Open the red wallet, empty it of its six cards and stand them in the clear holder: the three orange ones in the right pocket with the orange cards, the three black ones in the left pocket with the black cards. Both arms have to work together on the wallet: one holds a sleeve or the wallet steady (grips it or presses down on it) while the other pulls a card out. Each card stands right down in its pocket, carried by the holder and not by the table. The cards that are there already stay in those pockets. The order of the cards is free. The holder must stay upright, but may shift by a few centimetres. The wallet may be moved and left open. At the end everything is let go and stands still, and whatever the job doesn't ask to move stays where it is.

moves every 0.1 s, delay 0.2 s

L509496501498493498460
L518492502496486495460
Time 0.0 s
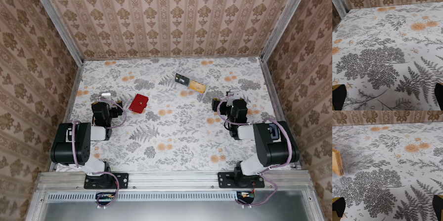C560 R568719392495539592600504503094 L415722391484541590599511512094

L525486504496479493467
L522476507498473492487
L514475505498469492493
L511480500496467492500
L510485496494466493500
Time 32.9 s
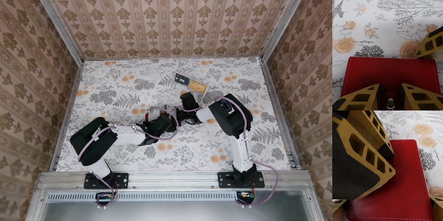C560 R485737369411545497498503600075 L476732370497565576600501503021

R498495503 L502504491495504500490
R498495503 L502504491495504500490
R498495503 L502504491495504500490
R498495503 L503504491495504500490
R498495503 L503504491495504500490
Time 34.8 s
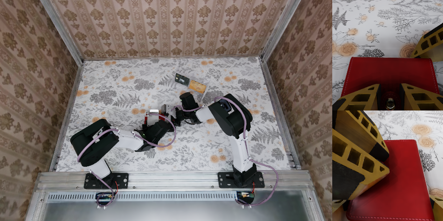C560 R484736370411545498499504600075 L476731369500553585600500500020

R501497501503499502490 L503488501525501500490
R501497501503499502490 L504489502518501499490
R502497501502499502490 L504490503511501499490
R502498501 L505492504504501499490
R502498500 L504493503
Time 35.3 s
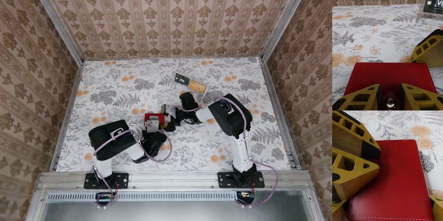C560 R484736370411545498499503600075 L475730367500528596600501500020

R502498500 L503494504
R502498500 L503494504
R502498500 L504494503
R502498500 L504494503
R502498500 L504494503
R502498500 L503494504
R502498500 L503494504
R502498499 L503494503
R502498499 L504494503
R502498499 L504494503
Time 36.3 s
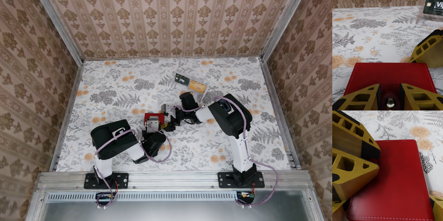C560 R484736370410545498500503600075 L475729367500527596600502499020

R502498499 L503491500501501500508
R502498499 L502487496500501500500
R502498499 L502484493499501500500
R502499499 L502480490498501499500
R502501499 L502482487
R503503501 L502485486499500497500
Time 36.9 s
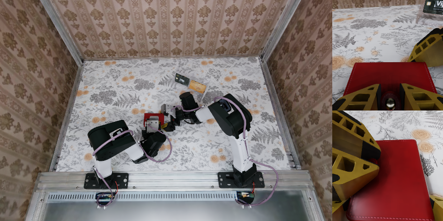C560 R483735370410543497498502600075 L475729366500529596600504499021

R504505503501502497490 L503486486499500496500
R506506506502504496490 L504487485499500496500
R507507509502505496490 L505489484498501495500
R508507511502506495490 L506492483498501495500
R510508514502507495490 L507494482498501494500
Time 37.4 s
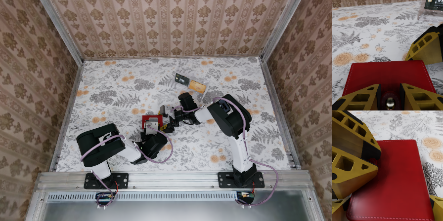C560 R482734366409539491491504600075 L474727362498532595600507500021

R510508517503508495490 L508496482498502494500
R511508520505509495490 L508495486498502495500
R511507523506510495490 L508497487497503495500
R512507525507511495490 L509499487497503495500
R512506527507511495490 L509500487497503496500
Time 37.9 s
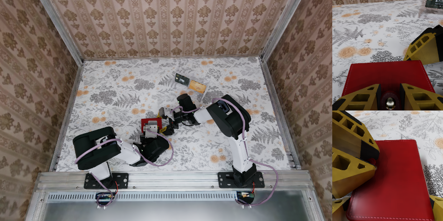C560 R481734362409539485487508599075 L473727358497533594600505501021

R512506528507512495490 L509502487496503496500
R512505530507512496490 L509503487496503496500
R512504531508512496490 L509505487496504497500
R512504532508513496490 L509504488496504497500
R512503533509513496490 L509503489496504498500
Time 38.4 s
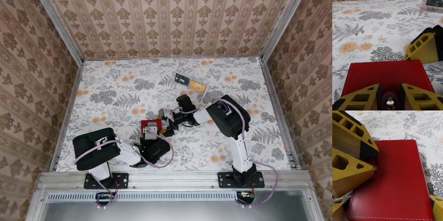C560 R481735361410539483486509599075 L473727356496534594600503503021

R512503533509513496490 L509503491496505498500
R512502533509513496490 L509503492496505499500
R512502533508513496490 L509502493496505498500
R512502532508513496490 L509502493496504498500
R512502532508512496490 L509501493496504498500
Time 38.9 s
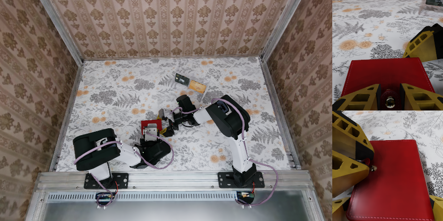C560 R481735361410540483486509599075 L473728355497534594600503502021

R512502531508512497490 L508501494497504498500
R512501531508512497490 L509500494497504498500
R511501531508512497490 L509500495497504498500
R512502531508512497490 L508500495497504498500
R512502531508512497490 L509500495497504498500
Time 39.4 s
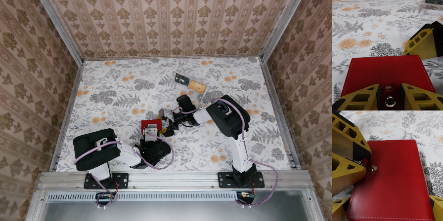C560 R481735361410540484486508599075 L473728355497534594600503502021

R512502530507512496490 L508500495497504498500
R512502530507512496490 L509500495497504498500
R512502530507512496490 L509500495497504498500
R512502530507512496490 L509500495497504498500
R512502530507512496490 L509500495497504498500
R511502529507511497490 L508500495497504498500
R511502528507511497490 L508500495497504498500
R511502528507511497490 L508500495497504498500
R511502528507511497490 L508500495497504498500
R511502528507511497490 L508500495497504498500
R511502528507511497490 L508500495497504498500
R511502528507511497490 L508500495497504498500
R511502528507511497490 L508500495497504498500
R511502528507511497490 L508500495497504498500
R511502528507511497490 L508500495497504498500
R511502528507511497490 L508501493497504498524
R511502528507511497490 L508502491497504498524
R508504517504509496490 L507499491499502497514
R498508489498502495490 L504493496503498494500
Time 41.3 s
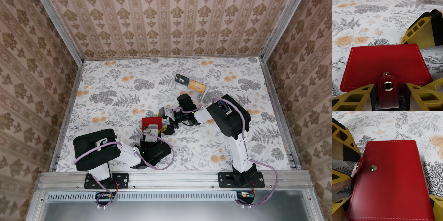C560 R482734367409540492493502600075 L474731353500539592600505498037

R491510471495497496490 L503485496502495493500
R490510464493496496490 L502479494500494493500
R494511466492496496520 L503473493498493492500
R498510470492496496520 L508464494498493489500
R500509474492497496514 L507463493498492489500
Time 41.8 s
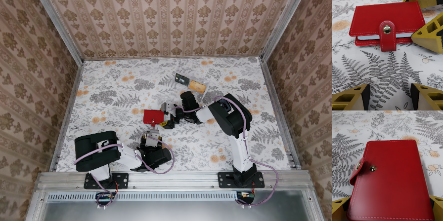C560 R483734373409541503501494600077 L473735348500546589599511494044

R501511473491497495500 L505466492497492491500
R501512473491497495500 L502468492496492492500
R501513473491496495500 L502467492496493492500
R511506473491496494500 L502465492497493492500
R522499473490496494500 L504465491497493492500
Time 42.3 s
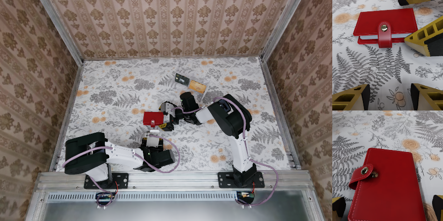C560 R482733373408539504502493600093 L475730343497556583600508498044

R531493473490496494500 L504471496500494492500
R535492473489495494500 L504477501503495491500
R533499465482498493493 L504482504505496491500
R529507454473500492493 L507483506506497490500
R526511447467502491486 L507485506506497491500
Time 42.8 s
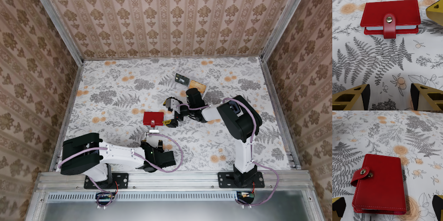C560 R489724375408538509505489599092 L474727338494563578600509501044

R525511447463504491486 L507487506507497491500
R525510448462505492486 L507489507507497491500
R527510450461507492486 L507491507507497491500
R527512451460508491486 L509489507507498491500
R527512450459508491486 L509487507507498491500
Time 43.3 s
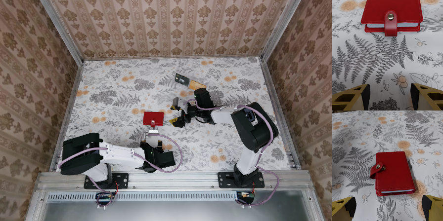C560 R498718368410541510514508599068 L474728338493563577600509501044

R527512450459508491486 L510485508507498491500
R528514449459509491490 L510484508507498491500
R528515449459509491500 L509484508507498492500
R527515448458509491500 L509484508507498492500
R527515448458509491500 L509484508507498492500
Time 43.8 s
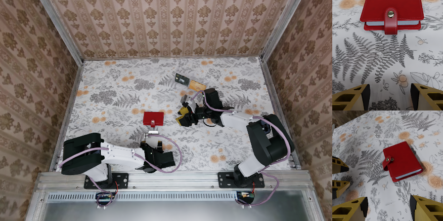C560 R506712362412546511528533590045 L474729338494563577600508501044

R527515448458508491500 L509484508507498492500
R521520452464505492500 L509484508507498492500
R514525457464505492500 L509484508507498492500
R507528461464505493500 L508485507507498493500
R505529464463507493500 L506485507506498494500
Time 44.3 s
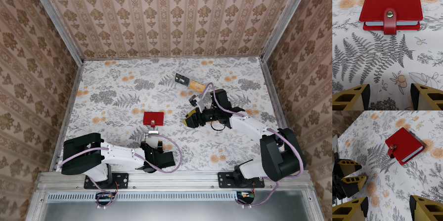C560 R514708357415551511541553574045 L474729338494563577600507501044

R503529467463508493500 L504487505505498495500
R503530469462509492500 L504488505504498495500
R503532470461509491500 L504488504504498495500
R502532470461509491500 L504489504504498495500
R501529471462509491500 L504489504504498495500
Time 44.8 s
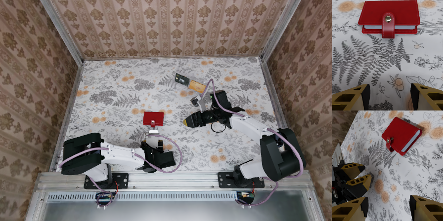C560 R515710355416554509550568554045 L475729339495562579600505502044

R500526472463509492500 L504489504504499496500
R499524472463509492500 L504489504504499496500
R500526471469505492500 L504489504504499496500
R501527471475502493500 L504489504504499496500
R501527471480499494500 L503489504503499496500
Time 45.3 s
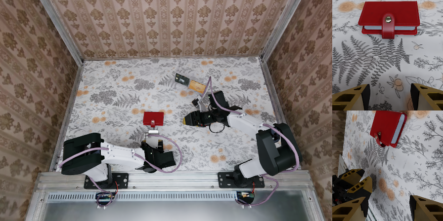C560 R515714355419558506557578526045 L475728339495561579600505502044

R501527471482498494500 L503489504503499497500
R501526471484497494500 L503489503503499497500
R501524470485497495500 L504489503503499497500
R501522470485496495500 L503489503503499497500
R502522469485496495500 L503489504503499497500
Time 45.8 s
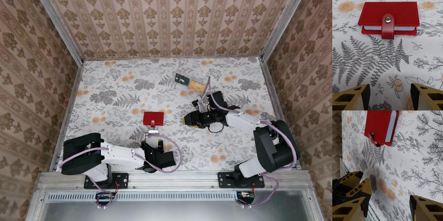C560 R515717356419559505559579518045 L475728339495561579600504503044

R502523468485496495500 L503489504503499497500
R502523468485496495500 L503489503503499497500
R502523468485496495500 L504489503503499497500
R502523468485496494500 L503489503503499497500
R502523468484496494500 L503489503503499497500
R503521471485497495500 L503489504503499497500
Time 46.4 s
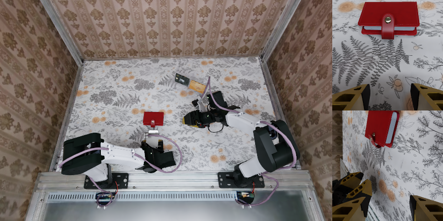C560 R515717356419559505559579518045 L475728339495561579600504503044

R504519473486497495500 L503489504503499497500
R504518474486497495500 L503489504503499497500
R504518474486497495500 L503489503503499497500
R504518474486498495500 L504489503503499497500
R504517474487498495500 L503490503503499497500
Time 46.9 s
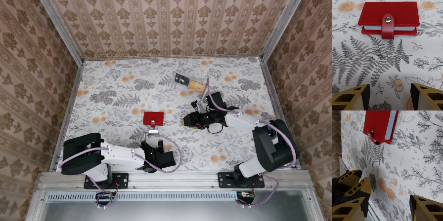C560 R514718355420559503559579518045 L475728339495561579600504503044

R504517474487497495500 L503491503503499497500
R504517474487497495500 L503491503503499497500
R504517474487497495500 L503491503503499497500
R504517474487497495500 L503491503503499497500
R504517474487497495500 L503491503502499497500
R504517474487497495500 L503491503502499497500
R505516476487498495500 L503491502502499497500
R505513480489499496500 L504491502502499497500
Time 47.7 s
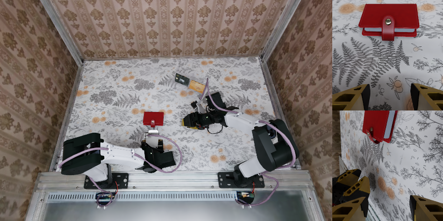C560 R514719354420560502559579517045 L475728339495560580600504503044

R504507486492499497500 L504491502502499497500
R503504489494499498500 L503491502502499497500
R503504490495499499500 L503491502502499497500
R502503491495499499500 L503491503502499497500
R502503491495499499500 L503491503502499497500
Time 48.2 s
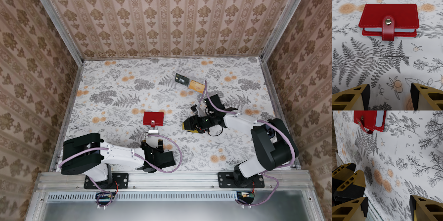C560 R515721350422562498561578513045 L475728339495560580600504503044

R502503492495499499500 L503491502502499497500
R502503492495499499500 L504492502502499497500
R502503492495499499500 L504492502502499497500
R502502492496499499500 L503491502502499497500
R502502492496499499500 L503491503502499497500
R502501493496499499500 L503492503502499497500
R501501493497499499500 L503492502502499497500
R501501494497499500500 L504491502502499497500
R501501495 L503492502502499497500
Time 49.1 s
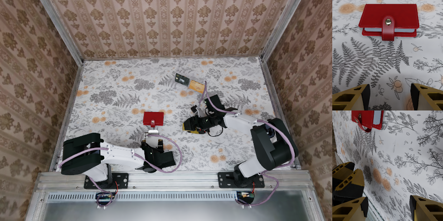C560 R515722349422563496562578511045 L475728339495560580600504503044

R501500495 L503491503502499497500
R501501495 L503492502502499497500
R501500495 L503492502502499497500
R501501495 L502494513505501497506
R501500495 L500497524508503497506
R501500495 L499500532511504498500
R501501495 L499501536512506499500
R501500495 L505499537513507497500
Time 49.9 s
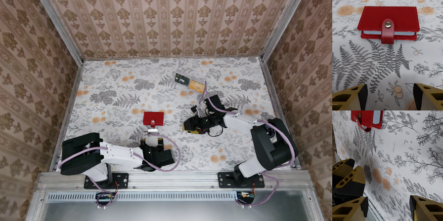C560 R515722349422563496562578511045 L474729342496559581600503502049

R501500495 L508498536514508497500
R501501495 L510496528511507497500
R501500495 L513497522508506498500
R501500495 L514499518505505497500
R501501495 L511504516503504498500
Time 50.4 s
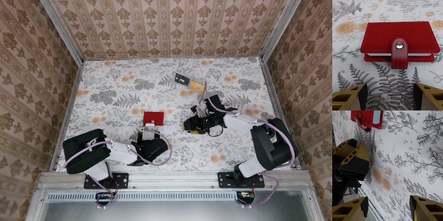C560 R515722349422563496562578511045 L471732354500549587600504498049

R501501495 L508507514501503498500
R501501495 L507506512501503498500
R501500495 L507506510500503498500
R501500495 L507505510500503498500
R501500495 L506504508500503498500
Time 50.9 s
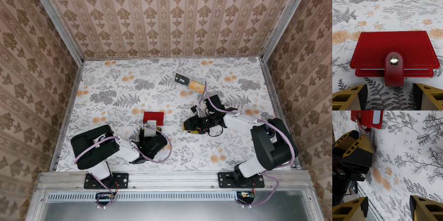C560 R515722349422563496562578511045 L472733359501546589600504497049

R501500495 L507503508500503498500
R501500495 L507504509500503498500
R500500496 L507504508500503498500
R500500496 L507503506500503498500
R500500497 L508500504500503497500
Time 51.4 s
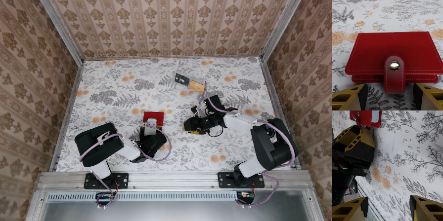C560 R515722349422563496562578511045 L472735361501546589600504497049

R500500497 L507499503500503497500
R500500496 L506500503500502498500
R500500496 L506500503500502498500
R500500497 L506500503
R500500497 L506500503
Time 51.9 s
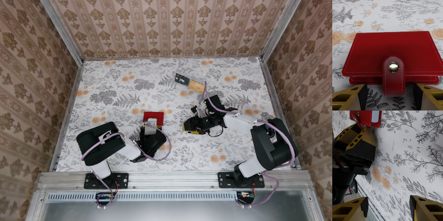C560 R515722349422563496562578511045 L473735362502546589600504496049

R500500497 L506500503
R500500497 L506500503
R500500497 L506500503
R500500497 L506500503
R500500497 L506500503
L506500503
L505500503
L504499503
L504499502
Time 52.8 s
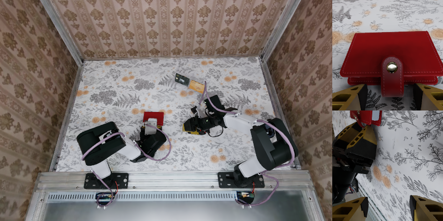C560 R515722348422562495562578510045 L473735362503546589600503496049

L503499501
L503499501
L503499501
L502499501
L502499501
L502499501
L502499501
L502499501
L502499501
L502499501
hold
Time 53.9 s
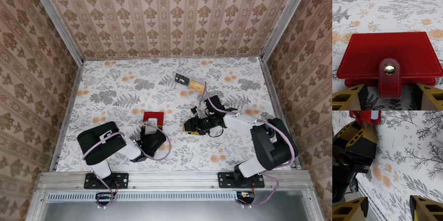C560 R515722348422562494562578510045 L474735362504546589600502495049

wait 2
L501499502
L502499504
L502499505
L502498506
L502498504500500499460
L502498503500501499460
L503499501500501499469
L502499501501501500479
